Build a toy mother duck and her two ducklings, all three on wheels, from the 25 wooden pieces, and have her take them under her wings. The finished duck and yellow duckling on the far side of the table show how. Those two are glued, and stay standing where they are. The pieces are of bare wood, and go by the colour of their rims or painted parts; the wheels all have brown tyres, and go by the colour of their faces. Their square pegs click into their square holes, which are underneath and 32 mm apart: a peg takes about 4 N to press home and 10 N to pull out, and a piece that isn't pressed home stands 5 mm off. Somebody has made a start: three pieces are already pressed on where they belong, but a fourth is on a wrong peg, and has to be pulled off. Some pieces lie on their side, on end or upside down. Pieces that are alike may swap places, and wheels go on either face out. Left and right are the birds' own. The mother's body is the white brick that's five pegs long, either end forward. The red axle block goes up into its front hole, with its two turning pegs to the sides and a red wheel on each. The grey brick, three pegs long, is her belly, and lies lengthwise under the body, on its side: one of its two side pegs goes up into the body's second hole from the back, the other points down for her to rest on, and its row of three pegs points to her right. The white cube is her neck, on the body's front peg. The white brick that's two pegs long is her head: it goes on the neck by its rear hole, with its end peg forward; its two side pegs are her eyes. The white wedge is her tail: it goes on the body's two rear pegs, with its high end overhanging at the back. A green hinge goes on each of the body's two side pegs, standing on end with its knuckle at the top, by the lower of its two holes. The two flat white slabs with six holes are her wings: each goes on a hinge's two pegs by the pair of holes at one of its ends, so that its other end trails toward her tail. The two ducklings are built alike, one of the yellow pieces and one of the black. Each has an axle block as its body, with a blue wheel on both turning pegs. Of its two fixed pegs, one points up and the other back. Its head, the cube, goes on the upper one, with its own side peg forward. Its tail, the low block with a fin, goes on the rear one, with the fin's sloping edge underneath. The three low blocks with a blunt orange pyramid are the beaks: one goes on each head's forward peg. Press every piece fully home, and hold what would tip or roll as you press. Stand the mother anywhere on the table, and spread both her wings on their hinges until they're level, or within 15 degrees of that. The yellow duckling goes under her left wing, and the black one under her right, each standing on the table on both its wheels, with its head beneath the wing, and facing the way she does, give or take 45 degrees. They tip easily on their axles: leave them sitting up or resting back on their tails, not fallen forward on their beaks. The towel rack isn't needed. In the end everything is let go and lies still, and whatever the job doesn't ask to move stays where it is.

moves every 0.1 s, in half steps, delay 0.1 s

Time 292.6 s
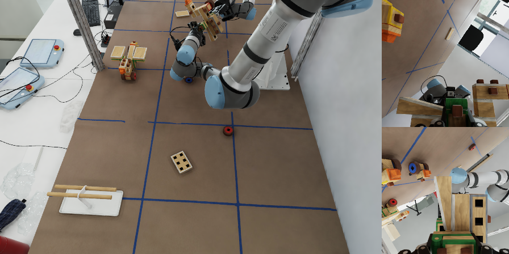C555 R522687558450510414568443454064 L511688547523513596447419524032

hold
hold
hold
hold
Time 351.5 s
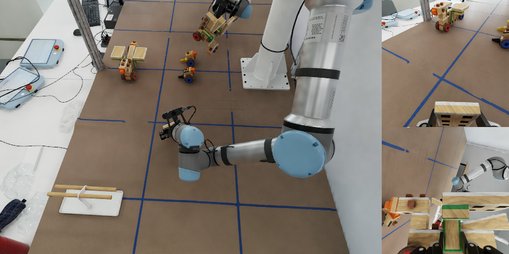C555 R526683534471526408528410466031 L474730410469570564589499545063

hold
L502506498
L502510498
L502518498
L504522500
L504524502
L502524502
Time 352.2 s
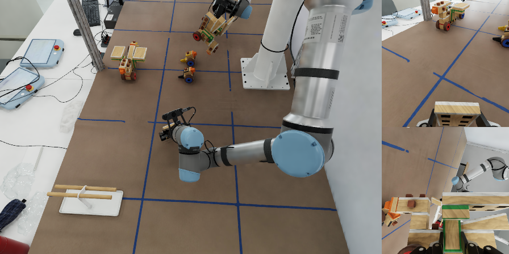C555 R526683534471526408528410466031 L474731409468570564589500545063

L502520502
L502516502
L502512502
L502510502
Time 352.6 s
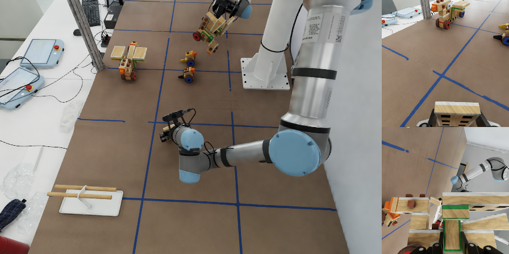C555 R526683534471526408528410466031 L474734409468570564589500545063

L502506502
L502504502
hold
hold
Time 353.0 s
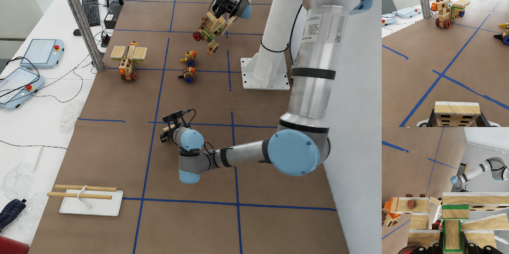C555 R526683534471526408528410466031 L474735409468570564589500545063

hold
L502500500498500500514
L500500500498500500514
L500500498498500500514
L500500498500500500514
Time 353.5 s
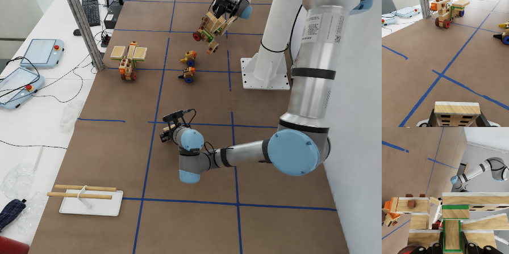C555 R526683534471526408528410466031 L474735410468571563589500545065

R498500502500500494490 L502496494500500500510
R496500502497502488490 L504492492
R488500507497504472490 L511478479
R481500511494506456490 L516462467
